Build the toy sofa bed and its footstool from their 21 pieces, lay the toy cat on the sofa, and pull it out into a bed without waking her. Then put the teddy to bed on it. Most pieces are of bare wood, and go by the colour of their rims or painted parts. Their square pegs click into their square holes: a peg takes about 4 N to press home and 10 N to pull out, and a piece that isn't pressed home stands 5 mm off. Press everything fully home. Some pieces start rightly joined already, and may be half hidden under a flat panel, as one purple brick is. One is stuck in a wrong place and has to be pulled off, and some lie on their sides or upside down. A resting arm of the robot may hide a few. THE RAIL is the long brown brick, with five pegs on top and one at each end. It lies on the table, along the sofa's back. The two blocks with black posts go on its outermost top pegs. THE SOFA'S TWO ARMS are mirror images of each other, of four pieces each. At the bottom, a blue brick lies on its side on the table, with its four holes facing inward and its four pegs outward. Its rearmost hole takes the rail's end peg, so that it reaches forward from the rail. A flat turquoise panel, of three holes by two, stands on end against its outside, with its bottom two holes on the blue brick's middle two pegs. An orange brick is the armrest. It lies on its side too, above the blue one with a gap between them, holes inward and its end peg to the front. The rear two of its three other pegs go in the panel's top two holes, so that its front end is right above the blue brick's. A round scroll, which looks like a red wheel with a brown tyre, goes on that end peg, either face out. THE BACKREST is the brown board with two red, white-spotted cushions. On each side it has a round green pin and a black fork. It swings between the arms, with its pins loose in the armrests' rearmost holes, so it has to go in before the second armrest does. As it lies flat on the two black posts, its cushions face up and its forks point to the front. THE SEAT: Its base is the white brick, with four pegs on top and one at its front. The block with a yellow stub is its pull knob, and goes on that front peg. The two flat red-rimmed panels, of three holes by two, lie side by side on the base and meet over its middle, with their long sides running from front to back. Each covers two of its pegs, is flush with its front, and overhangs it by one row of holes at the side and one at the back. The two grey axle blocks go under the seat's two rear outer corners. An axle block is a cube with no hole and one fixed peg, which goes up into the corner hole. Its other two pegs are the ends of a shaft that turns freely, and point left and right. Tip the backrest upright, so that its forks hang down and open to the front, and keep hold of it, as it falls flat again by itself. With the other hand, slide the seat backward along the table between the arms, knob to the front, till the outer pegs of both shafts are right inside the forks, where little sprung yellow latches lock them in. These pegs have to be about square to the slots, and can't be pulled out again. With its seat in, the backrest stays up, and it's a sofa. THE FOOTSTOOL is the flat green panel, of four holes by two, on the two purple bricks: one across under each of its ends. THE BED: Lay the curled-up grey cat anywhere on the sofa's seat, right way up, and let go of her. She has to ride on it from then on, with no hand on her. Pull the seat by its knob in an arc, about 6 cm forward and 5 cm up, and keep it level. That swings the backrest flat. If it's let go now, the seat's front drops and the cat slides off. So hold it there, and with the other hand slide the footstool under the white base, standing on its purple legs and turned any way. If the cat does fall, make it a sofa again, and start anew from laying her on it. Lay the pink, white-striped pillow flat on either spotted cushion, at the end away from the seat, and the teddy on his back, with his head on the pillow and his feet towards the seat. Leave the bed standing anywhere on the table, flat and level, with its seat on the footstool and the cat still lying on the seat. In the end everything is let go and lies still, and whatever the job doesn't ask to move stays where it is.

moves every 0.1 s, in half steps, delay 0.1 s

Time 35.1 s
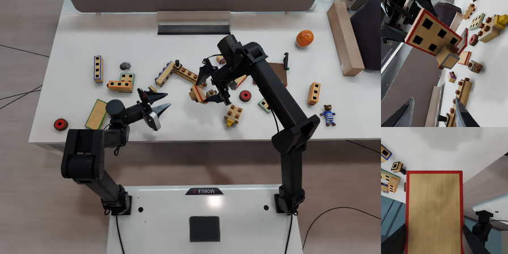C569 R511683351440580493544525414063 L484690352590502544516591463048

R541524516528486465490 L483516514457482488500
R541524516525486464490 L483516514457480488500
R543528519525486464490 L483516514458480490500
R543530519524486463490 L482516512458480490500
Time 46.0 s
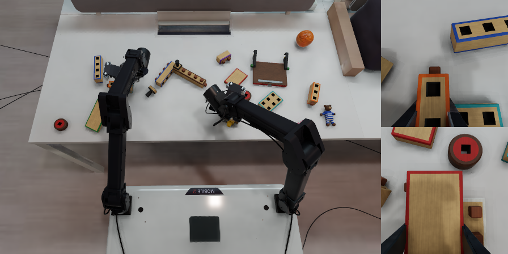C569 R543718355522587545590500457063 L419723384429571503506502600031

R494556454471496505490 L500500500500500500469
R494556454469496507490
R494556454469496507490
R492556452469496507490
R492556452469496507490
R492556452469496507490
R492556452469496507490
R492556452469496507490
R492556452469496507490
R492556452469496507490
R492556452469496507490
R492556452469496507490
R495536468478498505490 L497480500500498497490
R495518484488498504490 L495460497
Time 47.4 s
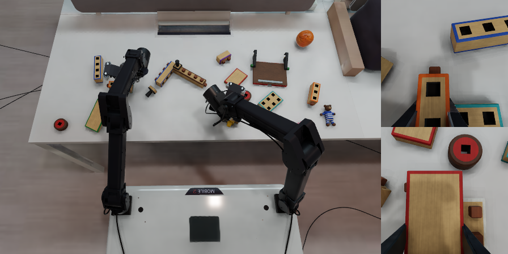C569 R543718355522586545590500457063 L419722384429571503506501600031

R497508493494498502490 L480450485504492486490
R497496503498500501490 L469450474507488477490
R494480499 L459450469513484469490
R493464498498498501490 L460458466514482466490
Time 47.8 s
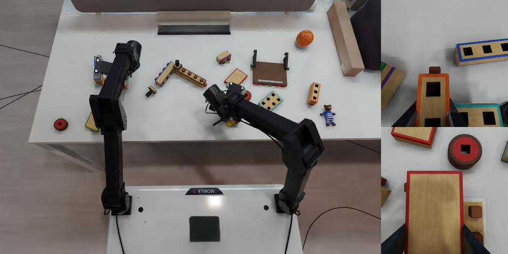C569 R543718355522587545590499456063 L414713381436577502500497600031

R472458487498492501490 L468466469515484465490
R448454477498488501490 L469472471515484465490
R457468481498490501490 L482482481513490474490
R455478480497490500490 L486486486511492478490
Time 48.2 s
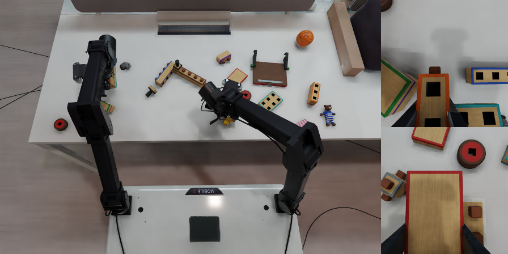C569 R537710353519587546592500461063 L406706374452587503487489599031

R447482473497488497490 L487486484511492476490
R438482471499486498490 L483484483513490474490
R435492470499486498490 L475482482513488474490
R436500472499486498490 L478486482514488473490
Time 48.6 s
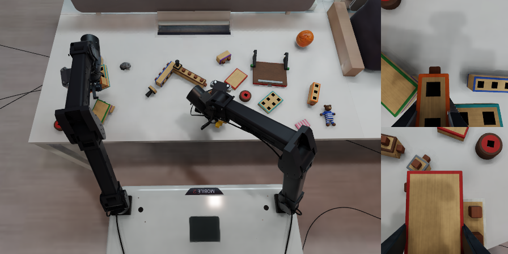C569 R526706349515587547595501469063 L402702370463593506478485596031

R437502473500486497490 L483488483513490472490
R437508473500488497490 L482488484514490473490
R437516476500488497490 L482490484514490473490
R440520476500488497490 L483492485513492474490
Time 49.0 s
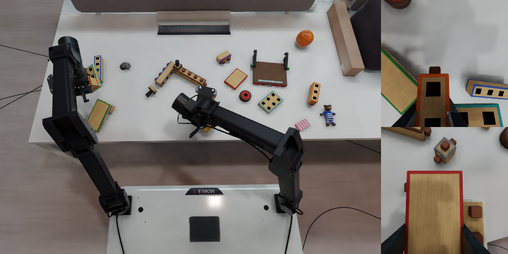C569 R513706344511587548597500477063 L397700366477597510467482593031

R442526475500488497490 L479494484515490470490
R442532475502488499490 L477496480518488468490
R458526483502490499490 L484496487516490475490
R477528493 L483498488517490473490
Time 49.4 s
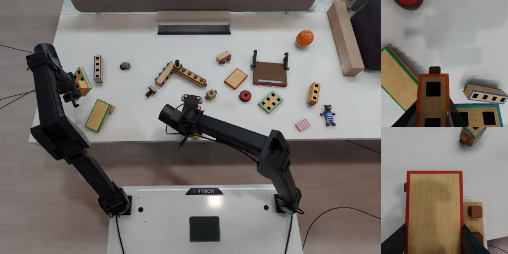C569 R502712338508587548599499486063 L391699360491598516456482588031

R487534500 L480500485519490467490
R493532501 L467506478521486462490
R497522500 L464508478521484462490
R498510501 L469512481523484461490
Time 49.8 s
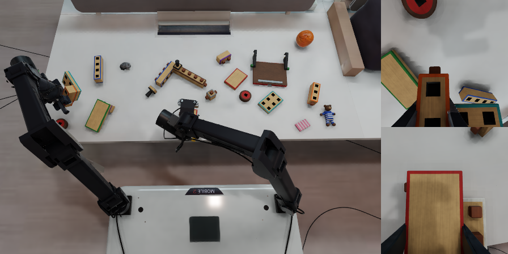C569 R500717338507587549599499487063 L384700355507597524444484581031

R498510501 L471516483524486460490
R498508501 L469524481523486461490
R498504501 L469526481523486461490
R500504500 L469526481524484460490
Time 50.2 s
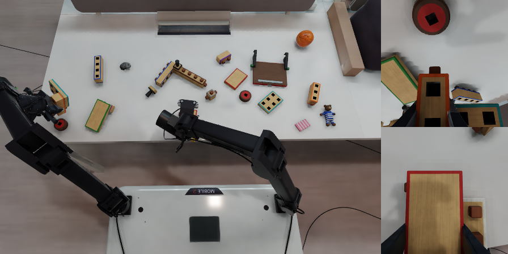C569 R500718338507587549599500487063 L377704348523590537431489572031

L472524484523486461490
L485514494519490472490
L493510498517492476490
L493506501518492478490
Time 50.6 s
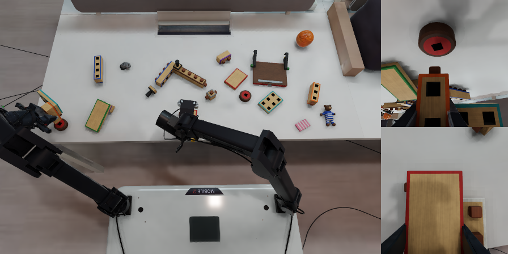C569 R500718338507587549599499487063 L370709343534582547423495564031

L490512498516492479490
L493508498515494483490
L499506506513496487490
L502506509511498488490
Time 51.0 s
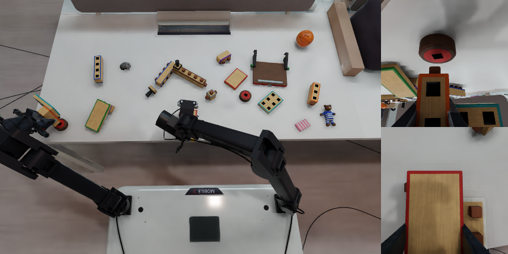C569 R500718338507587549599499487063 L368712341538577552420498560031

L502508509511498488490
L502508506511498488490
L503508507512498490490
L505506509511498491490
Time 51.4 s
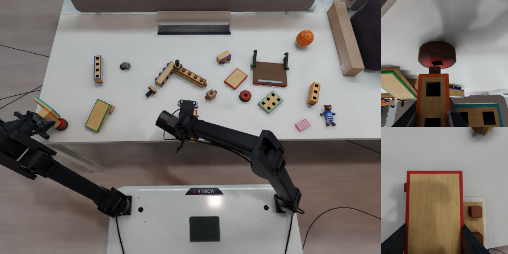C569 R500718338507587549599499487063 L367714341539575553420500560031

L503500510509498492490
L504496512509498492490
L506494511509498492490
L506494511508498491490
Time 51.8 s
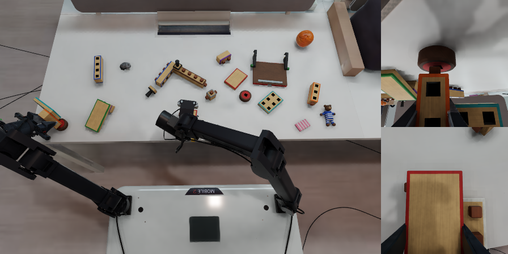C569 R500718338507587549599499487063 L367715341539575554420499559031

L506494511508498491490
L506494511508498491490
L503494507506498495490
L501496504
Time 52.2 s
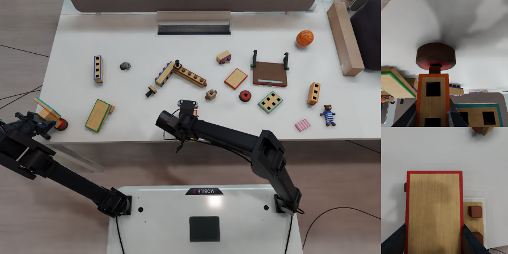C569 R500718338507587549599499487063 L367715342541572556419499559031

hold
hold
hold
hold
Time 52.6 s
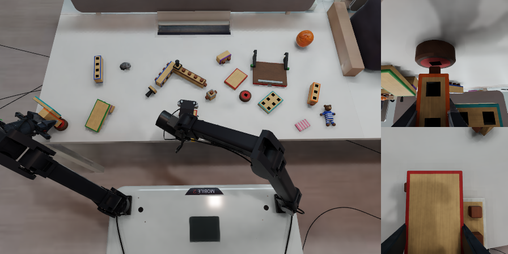C569 R500718338507587549599499487063 L368714342541571557419499559031

R500500500500500500514 L500502500500488500490
R500500500500500500509 L500502500502478499490
R500500500500500500506 L495498504501472502490
L492494506503470503490
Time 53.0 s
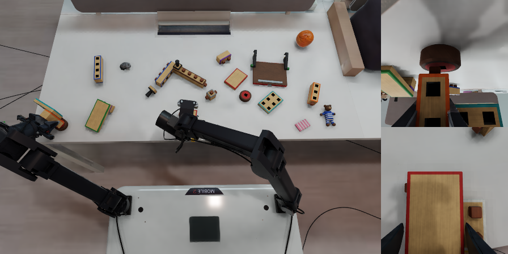C569 R500718338507586550599499487072 L369716341537571560414501551031

R499486493 L493496508503480503490
R499470486 L492496506501492504490
R500476487 L495496504
R503474487 L497496503
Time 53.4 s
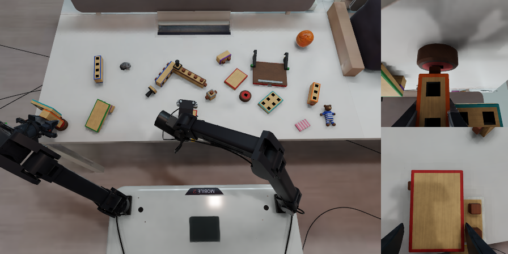C569 R499716337507587549599499487071 L368716342530570564409501542031

R503470487 L497496503
R502466486 L498496501
R502476490 L497496503
R505482493
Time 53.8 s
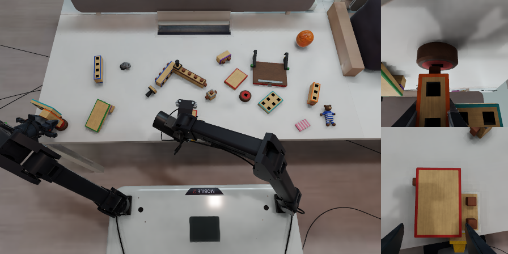C569 R499712335507587549599499487071 L368715342530570564409500542031

R505482493
R502478493
R501478492
R504478492
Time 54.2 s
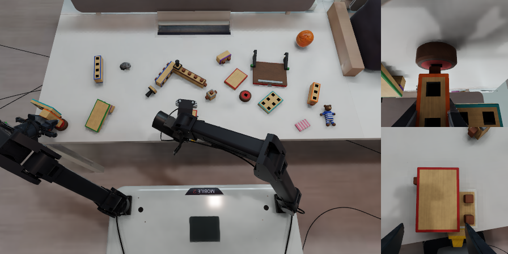C569 R499710334508587549599499487071 L368715342529571564409500542031

R504482492
R503486495
R503490497
R502492499
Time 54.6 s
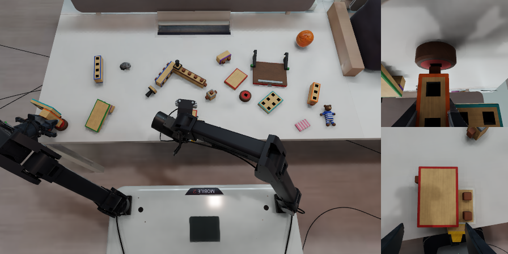C569 R499708333508587549599498487071 L368715342529571564409499542031

R502492499
R504494499
R504496499
R502498499
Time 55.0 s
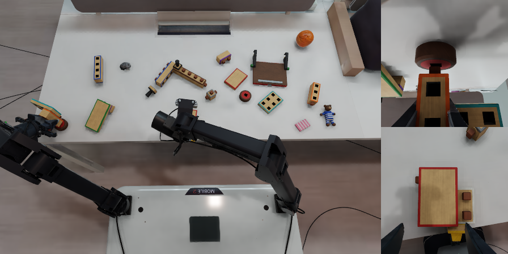C569 R499707333507587550599499487071 L368715342529571564409499542031

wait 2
L499502498
L497506497
L497508497
L497510497
L500512497
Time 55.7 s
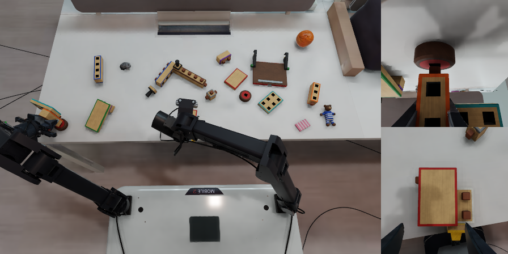C569 R499707333507587550599499487071 L367715343529571564409499542031

L500516497
L502520499
L503522500
L503530495495498497490
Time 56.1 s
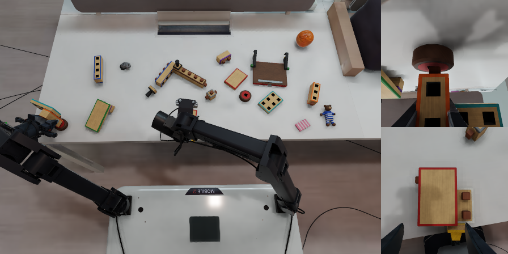C569 R499707333507587550599499487071 L367716343528571565409498542031

L504538486487498497490
L503538485486500498490
L505544481483500498490
L505550478480498498490
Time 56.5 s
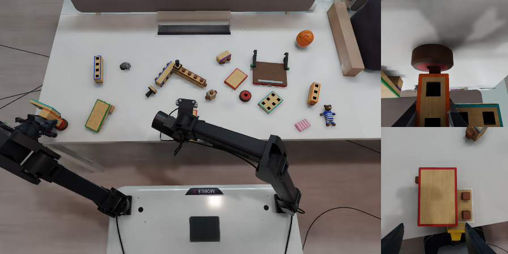C569 R499707333507587550599499487071 L367716343528570566409498541031

L504554473479498499490
L504556473479498499490
L505560471474498500490
L505566468472498500490
L505570465469498499490
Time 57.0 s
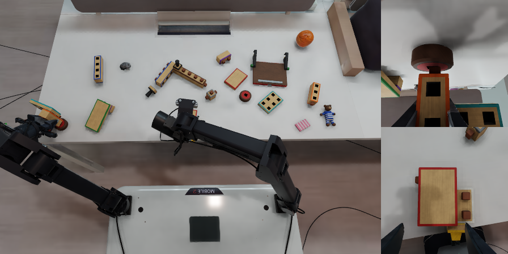C569 R499707333507587550599499487071 L367716343528569567409498541031

L505572465469498499490
L505570465469498499490
L505570465469498499490
L505570465469498499490
L505570465469498499490
L505570465469498499490
L505570465469498499490
L505570465469498499490
L505570465469498499490
L505570465469498499490
L505570465469498499490
R514502517502504499510 L503552475477498500490
R528504534504508499510 L502534483484500500490
R541506554506512501506 L501528489489500499490
R547500562507514499500 L502520493493500501490
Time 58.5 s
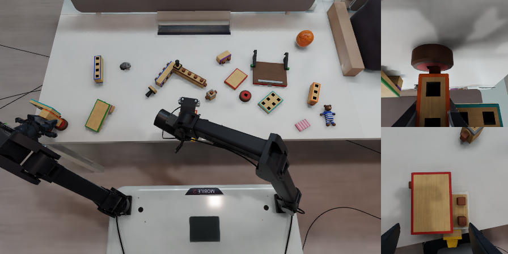C569 R503708336510586550599498483080 L367716343529569567409498541031

R537494552507510499500 L502516496494500499490
R537496550507510499500 L502510496
R541498551507512499500 L502502493493500501490
R548498559508514501500 L502496493
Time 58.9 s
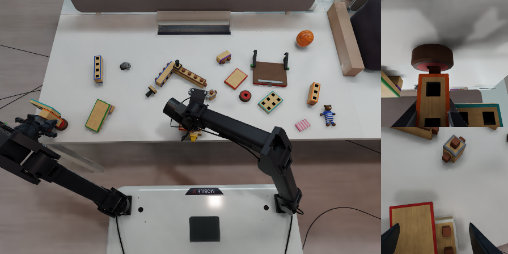C569 R511709346516584551597497474081 L367716343529570566409498541031

R534496542507508499500 L503496495
R531496542507508499500 L505488496
R536496548507510499500 L503482497
R550498562507514499500 L503478497
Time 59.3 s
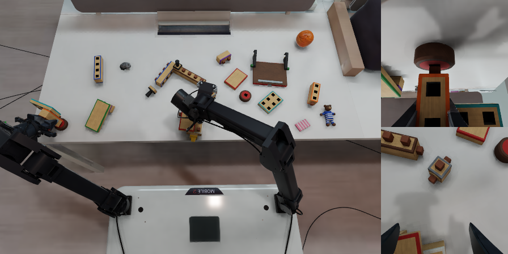C569 R519710354521582553594497467081 L367715343529571564409499541031

R535500544506510498500 L503486497
R531502542506508498500 L503498497
R533502548507510499500 L503504497
R549502564509514498500 L502506499
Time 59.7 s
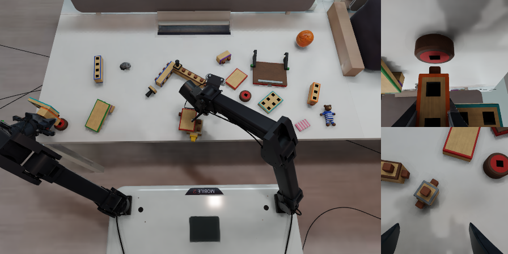C569 R527711363526580554591497460081 L367712343528571564409499541031

R535498546506510498500 L502506499
R529500543504508499500 L503508497
R535502549507510499500 L503512497
R550504562509514498500 L503512497
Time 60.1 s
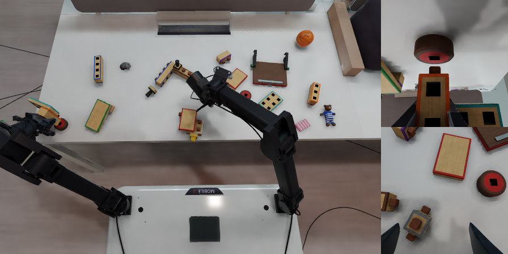C569 R534711372531578554588498452081 L367713343528571564409499541031

R536500545506510498500 L502510499
R532498543506508498500 L502512499
R535500549506510498500 L504514499
R549502561507514497500 L504514499
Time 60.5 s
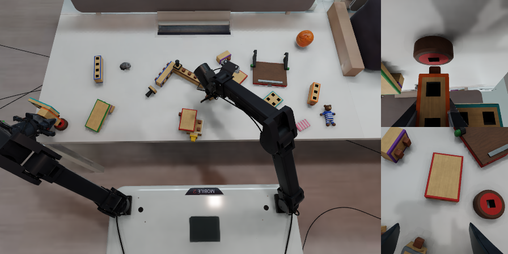C569 R542712381537576554584499446081 L367713343528571565409498541031

R538500541506510498500 L503512497
R530500535504506499500 L502510499
R523500535504506499500 L503510497
R527502537504508499500 L503510497
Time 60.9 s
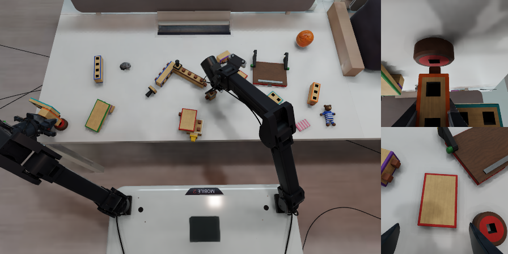C569 R549713388541574554580499440081 L367714343528571565409498542031

R528500531504508499500 L503510497
R522498524503504497500 L502506499
R514502517
R513506516502502499500
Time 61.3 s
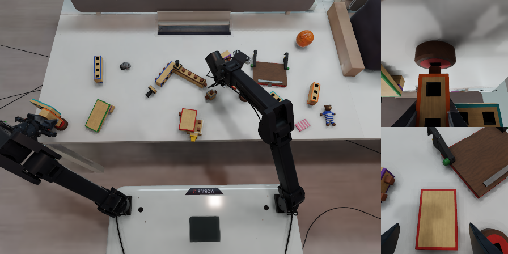C569 R554714393544572553577499436081 L367715343529571564409499542031

R510506515
R510506515
R510504515504502499500
R508504517
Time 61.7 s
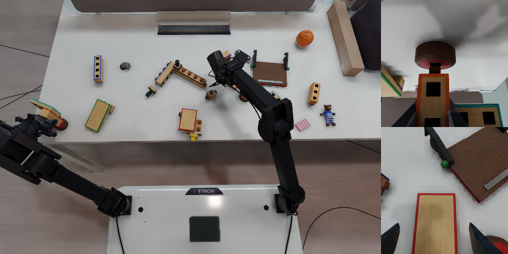C569 R556716395546572552576499435081 L367715343529571564409499542031

R506502513
R502498509
R501494507
R501494507
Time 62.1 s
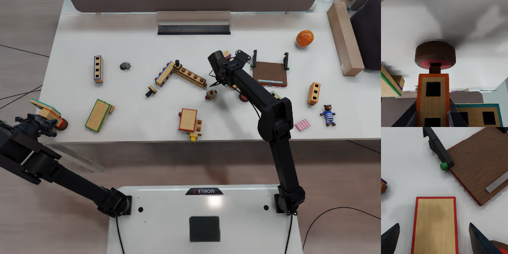C569 R557717396546572552576499435081 L367715343529571564409499542031

R501494507
R501496504
R501498504
hold
hold
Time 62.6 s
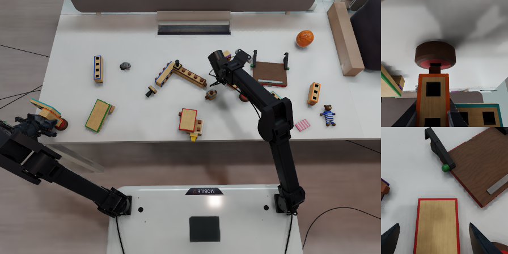C569 R557716397546571553576500435081 L367715343529571564409499542031

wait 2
R506514508 L502504499
R513528516 L500506497
R518540519 L500506500
R519546521 L497506500
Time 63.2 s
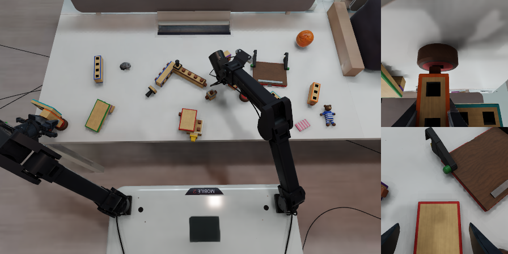C569 R558719399546571554576500435081 L368716342529571564409500542031

R513536516 L496508501
R503526510 L496510501
R495512504 L497512503
R494508499 L496514501
